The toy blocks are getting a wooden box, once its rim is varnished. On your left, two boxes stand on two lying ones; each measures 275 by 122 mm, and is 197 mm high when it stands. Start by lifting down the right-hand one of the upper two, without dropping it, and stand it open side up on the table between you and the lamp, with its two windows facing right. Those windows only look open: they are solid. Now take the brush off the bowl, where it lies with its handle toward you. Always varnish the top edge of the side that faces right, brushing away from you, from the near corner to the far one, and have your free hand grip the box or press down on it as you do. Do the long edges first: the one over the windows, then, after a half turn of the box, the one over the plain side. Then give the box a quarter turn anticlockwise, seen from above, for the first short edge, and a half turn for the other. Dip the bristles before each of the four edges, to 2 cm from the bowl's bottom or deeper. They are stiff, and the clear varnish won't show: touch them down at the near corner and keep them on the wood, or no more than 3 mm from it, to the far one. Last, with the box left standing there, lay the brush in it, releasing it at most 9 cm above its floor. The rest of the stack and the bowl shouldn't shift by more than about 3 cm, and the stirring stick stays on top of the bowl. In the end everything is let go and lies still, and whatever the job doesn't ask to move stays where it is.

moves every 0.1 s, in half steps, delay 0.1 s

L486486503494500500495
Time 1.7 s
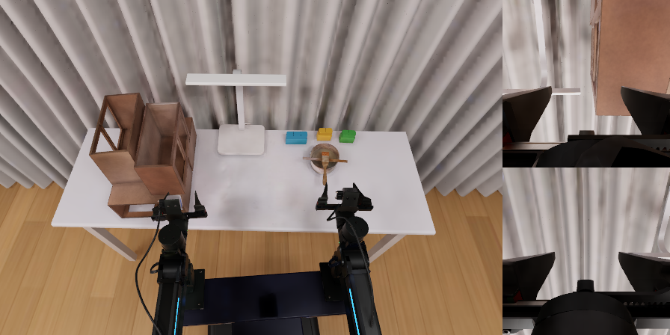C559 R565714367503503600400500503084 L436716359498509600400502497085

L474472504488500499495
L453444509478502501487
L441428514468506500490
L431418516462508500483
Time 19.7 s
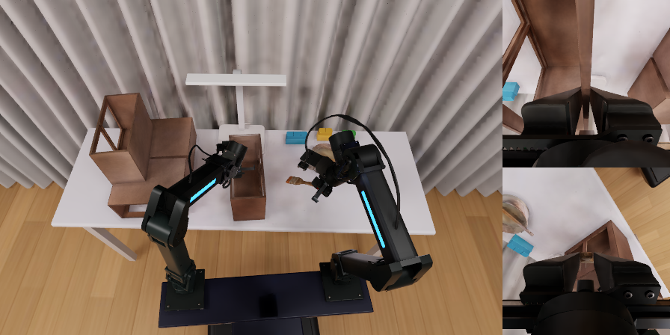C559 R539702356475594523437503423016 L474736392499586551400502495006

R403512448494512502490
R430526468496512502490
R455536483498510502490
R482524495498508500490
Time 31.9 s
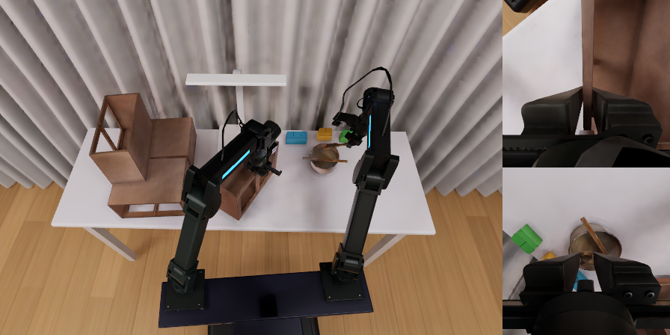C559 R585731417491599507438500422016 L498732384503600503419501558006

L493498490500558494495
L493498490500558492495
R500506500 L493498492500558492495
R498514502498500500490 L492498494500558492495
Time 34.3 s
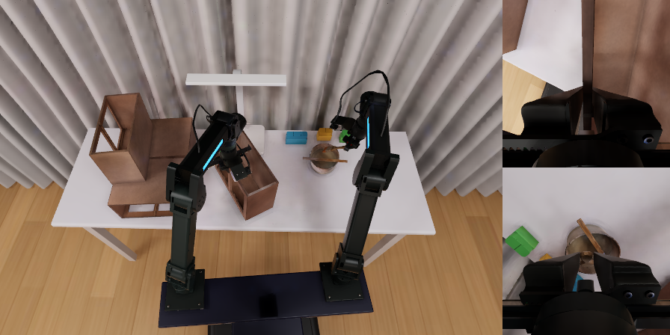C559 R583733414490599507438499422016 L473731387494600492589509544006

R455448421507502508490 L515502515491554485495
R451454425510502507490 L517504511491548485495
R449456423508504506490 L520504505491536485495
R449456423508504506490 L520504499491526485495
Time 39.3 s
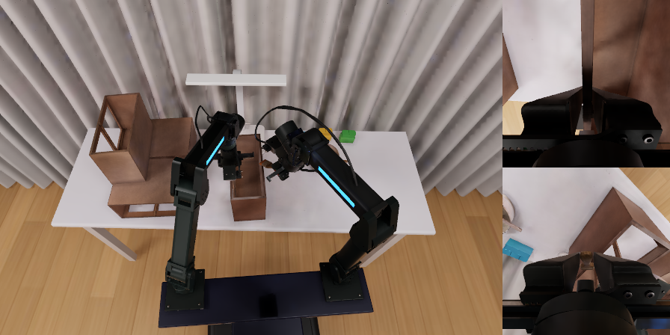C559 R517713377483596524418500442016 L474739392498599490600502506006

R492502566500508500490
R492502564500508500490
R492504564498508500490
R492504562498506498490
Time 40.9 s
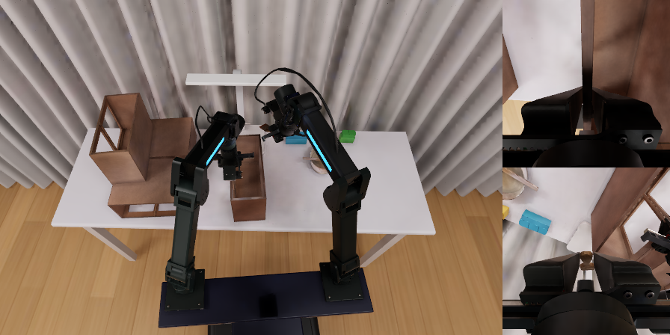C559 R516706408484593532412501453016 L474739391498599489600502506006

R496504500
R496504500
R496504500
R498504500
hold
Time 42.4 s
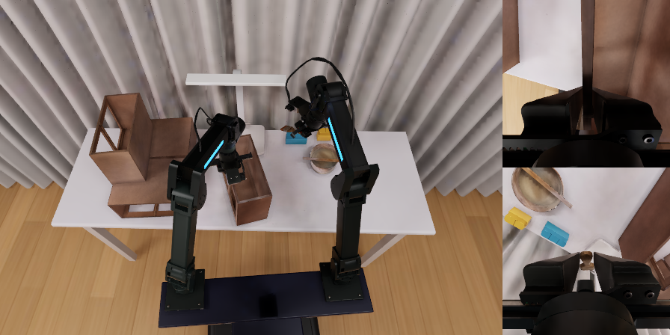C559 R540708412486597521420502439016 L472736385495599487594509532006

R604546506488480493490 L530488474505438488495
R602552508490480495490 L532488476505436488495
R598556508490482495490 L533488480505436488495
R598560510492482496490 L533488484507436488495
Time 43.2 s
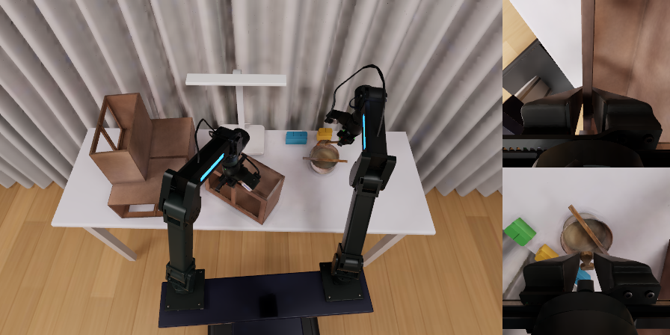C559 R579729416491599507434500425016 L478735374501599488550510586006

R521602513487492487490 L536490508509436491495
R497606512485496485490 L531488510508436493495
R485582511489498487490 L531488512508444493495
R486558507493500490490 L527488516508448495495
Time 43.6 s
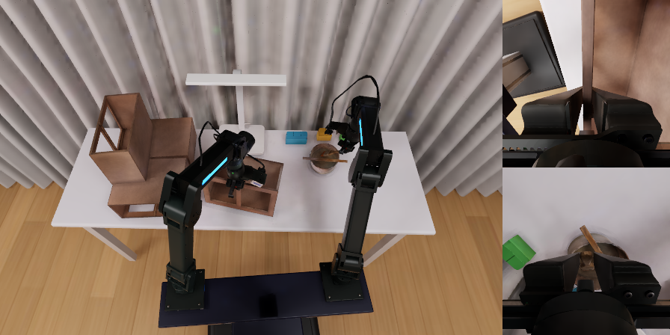C559 R583747418500600500438500421016 L482736372504599490518509598006

R496528502494502496490 L523488517508460495495
R502512496 L517488519510470495495
R505486490500502502490 L511490521510482495495
R509464487502502506490 L509490521510490495495
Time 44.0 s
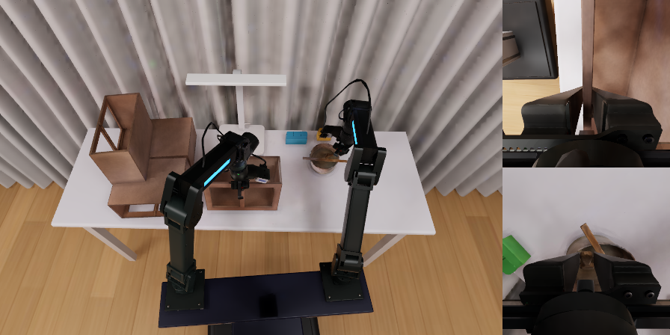C559 R582753420503600498439500421016 L485736371506599491497509600006

R513428483507502510490 L507490520510494495495
R513400477509500517490 L507490518508494495495
R497390458509502517490 L507492518508496495495
R480396439507504516490 L505494516508496497495
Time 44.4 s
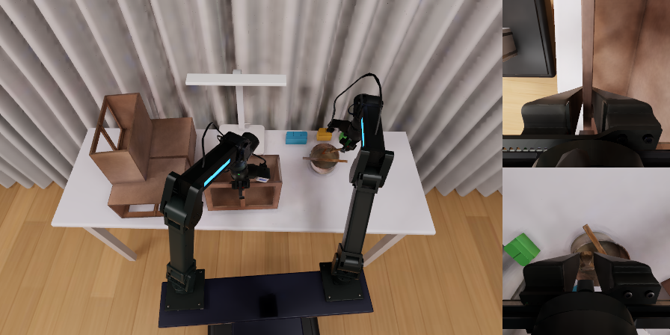C559 R585739418498600504437502422016 L485736372506600493495508600006

R453416421503508514490 L505496512506498496495
R439432414501510510490 L503500510
R431440412502512508490 L503508508
R429440413504514506490 L503516508
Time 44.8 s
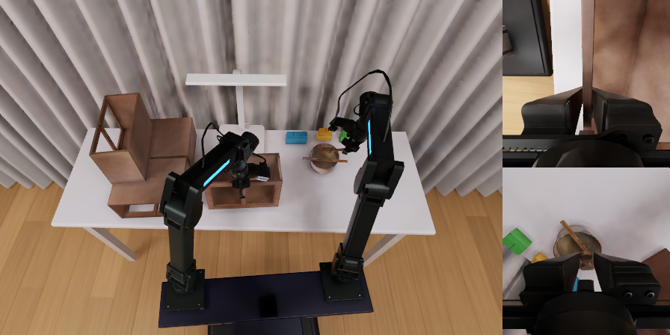C559 R578723403492599507435500424016 L485736373507600494494506600006

R433440412504516506490 L503522508
R433440412502514506490 L503526508
R433442410500514506490 L500518506
R432444408500516506490 L500512504
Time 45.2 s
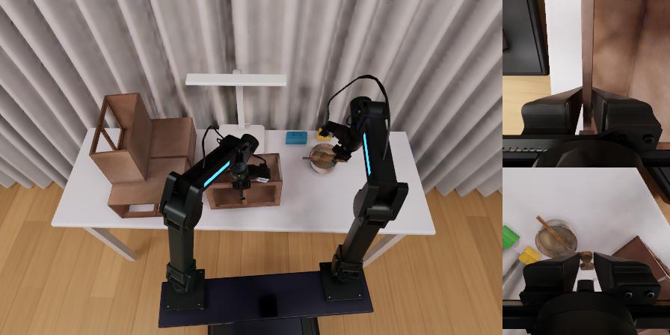C559 R566712388491599511430502429016 L486738374508600496494504600006

R428450407500516506490 L500512502
R425454409498518504490 L500512502
R417470413496520502490 L500512502
R413482416496522500490 L500512502
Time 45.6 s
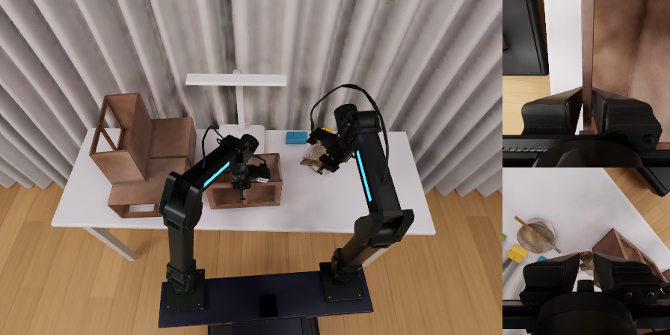C559 R551702373490599513425501434016 L486738374508600497494504600006

R414498427496522500490 L500510502
R418508435496522500490 L500508500
R442524458498518498490 L500508498
R463532480500512498490 L498508498
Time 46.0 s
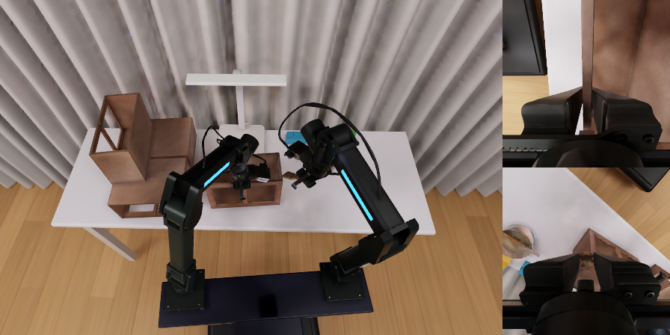C559 R534702359490599511420499441016 L486739374508600498494503600006

R488520495504508498490 L498506498
R498504500504504500490 L498506498
R504496500 L498506498
R506498500 L498504498
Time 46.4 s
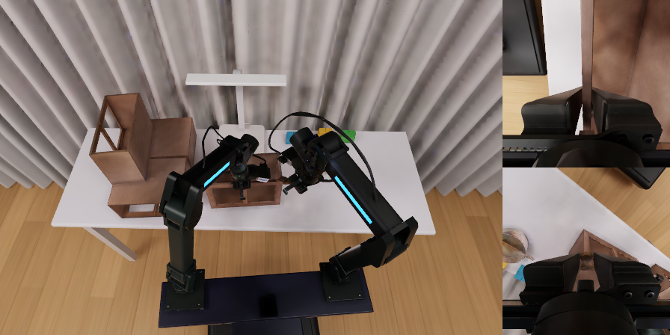C559 R531706358491599511418499443016 L486739374508600498494503600006

R506498500 L498504498
R506498498 L498506498
R504498498 L498506498
L498504498
L498504498
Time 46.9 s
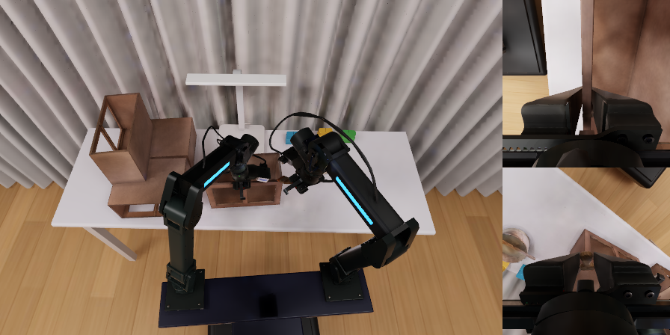C559 R531706358491599512417500444016 L486739374508600498494503600006

L498506498
L498506498
L498504498
L498506498
R506512500500502500490 L498506498
R512524501 L498506498
R508524504 L498506498
R502516506502500500490 L498506498
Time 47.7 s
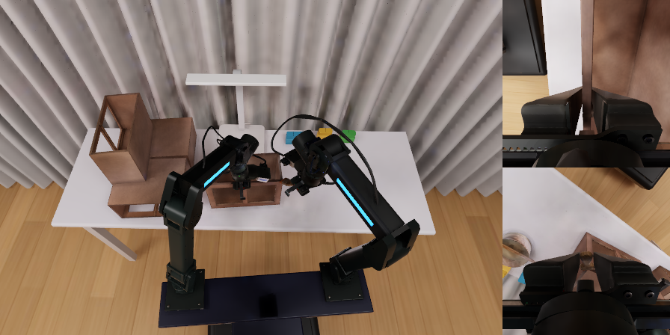C559 R533709357492599512416500445016 L486739374508600498494503600006

R495508516502502500490 L498504498
R494504526 L498504498
R493504542500506500490 L498506498
R493502550500508500490 L498506498
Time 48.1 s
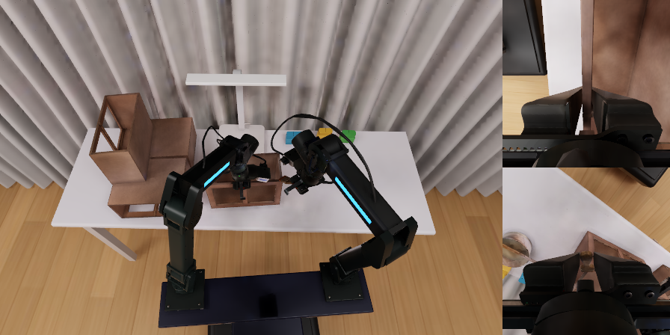C559 R532710360492599512415500447016 L486739374508600498494503600006

R491502556502508500490 L498504498
R491500556502506500490 L498504498
R491500556502506500490 L498506498
R493500556500506500490 L498506498
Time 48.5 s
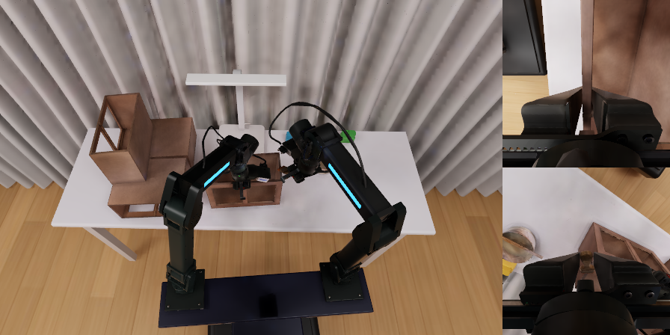C559 R531710370493599513413500451016 L486739374508600498494503600006

R491502556500506502490 L498504498
R493502554500506500490 L498504498
R491502550500506500490 L498504498
R493502546 L498506498
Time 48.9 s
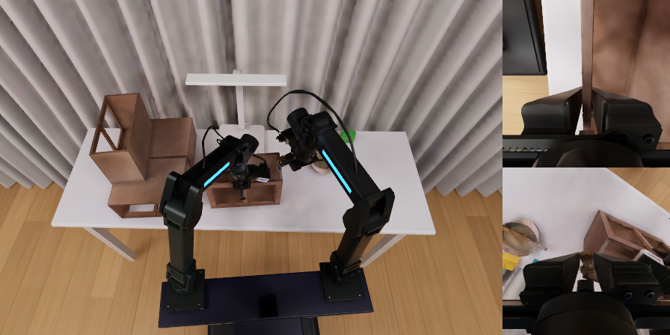C559 R530711380494599513411500454016 L486739374508600498494503600006

R496490534502502502490 L498506498
R499478522 L498504498
R507466508508500504490 L498504498
R514464501510500507490 L498506498
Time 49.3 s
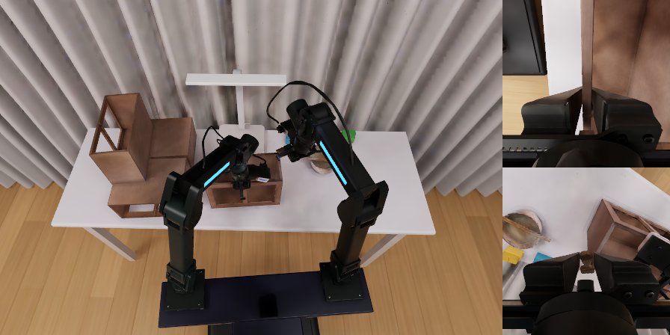C559 R529708386493599515410500456016 L486739374508600498494503600006

R510474499508498504490 L498506498
R502488500 L498504498
R496500502 L498504498
R496500502 L498506498
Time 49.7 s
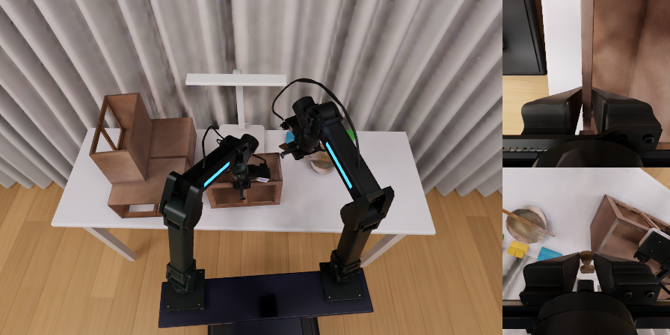C559 R532704386492598519410501457016 L486739374508600498494503600006

R496500502 L498506498
R496500502 L498504498
L498504498
L498506498
L498506498
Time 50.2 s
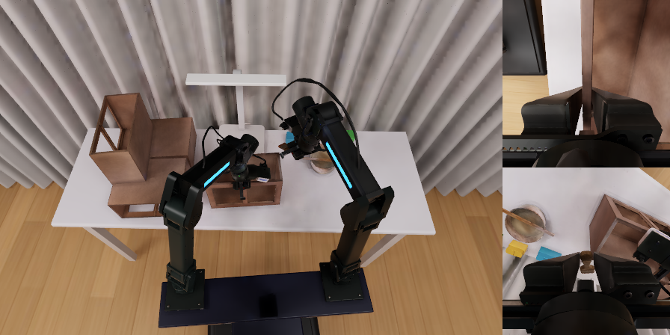C559 R531704386491598519410501456016 L486739374508600498494503600006

L498506498
L498504498
L498504498
L498506498
R509500509500498500490 L500486498
R519502515498494500490 L500466498498498500495
R538504528496488498490 L506466496498482502495
R550506535494482496490 L514470493498466500495
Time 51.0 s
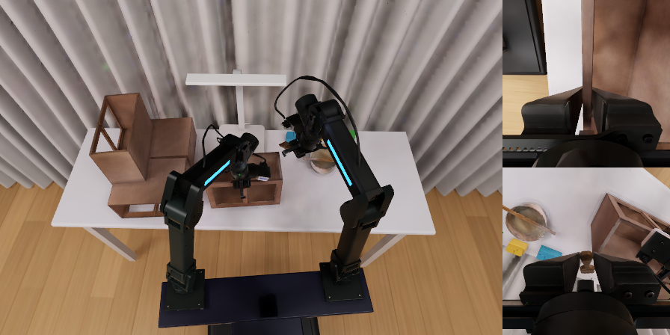C559 R533704388490598519411500454016 L486738375508600496492504600006

R564510542494476494490 L524476499502452500495
R569514544492474494490 L528478506504444500495
R574522543492474496490 L525478512508440502495
R574530539492476498490 L523480515508438502495
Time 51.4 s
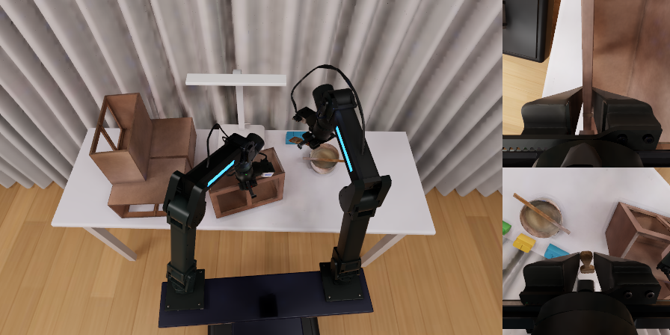C559 R546706397492599515417501444016 L490737373509599495466508594006

R572538535494478498490 L523480517508438502495
R570542532494480498490 L521480521508436504495
R568546532496480498490 L517480523506436504495
R568550530496482500490 L515478523506438504495
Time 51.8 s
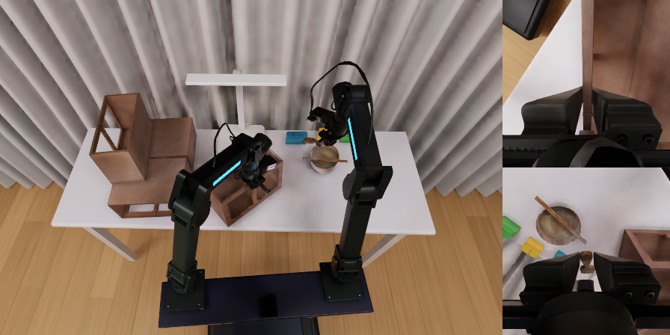C559 R560713404493599510425501434016 L495737375509600499434507575006

R568550530496484500490 L511478523508438504495
R568552530498484500490 L509478521508438504495
R568552530498484500490 L506478524506438504495
R568552530496486500490 L502478526506438504495
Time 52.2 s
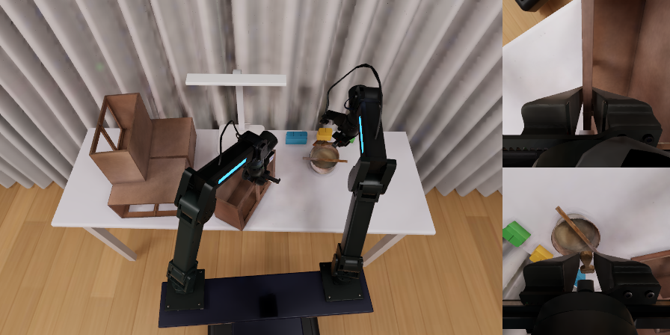C559 R574723410493600507431500428016 L499738379507600502411506545006

R558560528494486498490 L498478526508438506495
R551570525492488496490 L492478526505438508495
R527580522491490491490 L490478527505438508495
R511588519489494489490 L486478527505438508495
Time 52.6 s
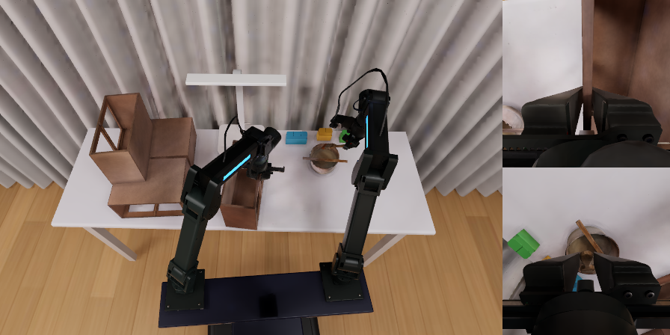C559 R584734416495600504436500423016 L500738383506600503401505509006

R493584514489496489490 L480478527505438508495
R485580509489498489490 L478478527505438508495
R488560505491500491490 L474478528505438508495
R492544502492502494490 L472478526505438510495
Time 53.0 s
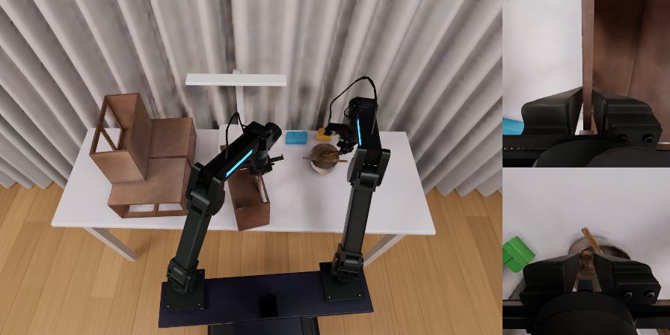C559 R584749419502600498439500421016 L500738388503600505404504472006

R496524496494502496490 L468476524503438510495
R498512496 L467478520503440510495
R500496492498502502490 L465478518501440510495
R503482490500502504490 L463478516501440510495
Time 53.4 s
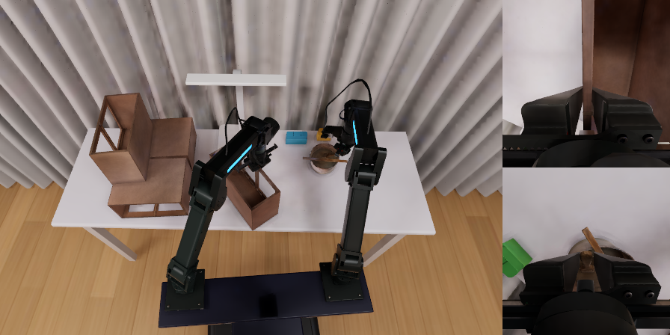C559 R583753420504600497439500421016 L497738393500600505421503439006

R507456484503502508490 L461476512501440510495
R511432483505500512490 L459476508501440510495
R508416474507500514490 L458478505501438510495
R502414464507502516490 L458478501500438508495
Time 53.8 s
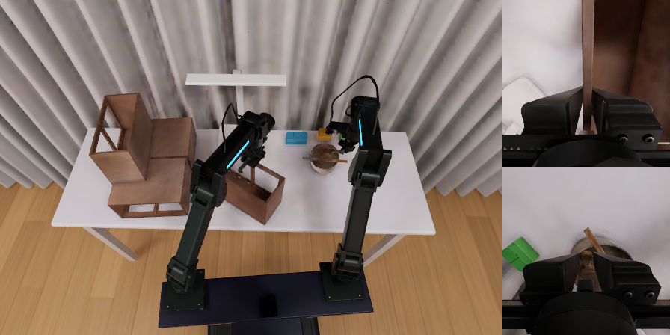C559 R586744418501600501438501422016 L493738397497600504448502414006

R481420449505504514490 L458478497500440508495
R468432436503504512490 L458478493498440508495
R452446427501506510490 L462478492498446508495
R448452427502508508490 L465478490498450508495
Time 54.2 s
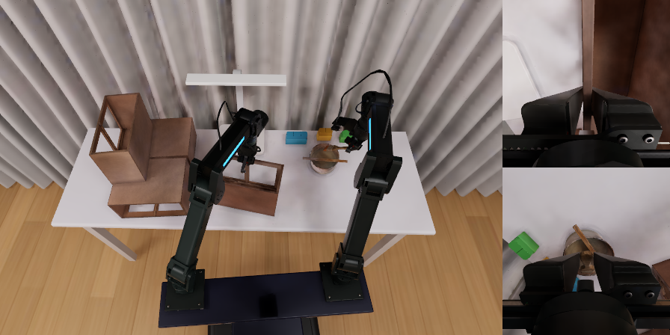C559 R584729409495600506436501423016 L488738399494600502483501401006

R444456428502510506490 L471478486498464506495
R446456429502510506490 L477480485498474506495
R446458429502510506490 L483480483498486506495
R448456427502510506490 L487478485498494506495
